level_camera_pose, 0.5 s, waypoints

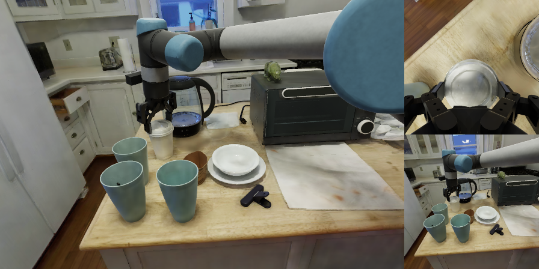R -158 291 616, -11 99 9, 61 0 79, 79. Camera 409, -3 48 88, 100 6 0
R460573404489599509561500579079

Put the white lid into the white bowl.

R464561403490599509566500575039
